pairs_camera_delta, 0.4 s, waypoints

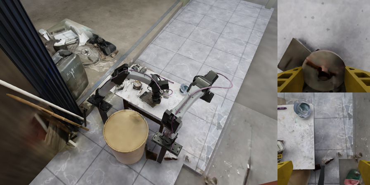R 383 12 1045, 25 20 95, 84 45 -32, 94. L 153 60 1356, 19 60 78, -5 80 -60, 52. Camera 1172, 0 -59 -81

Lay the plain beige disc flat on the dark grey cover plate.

L: position x=-5 y=+3 z=+4 rotation rx=+0.0 ry=-0.7 rz=+0.5 grip=-9
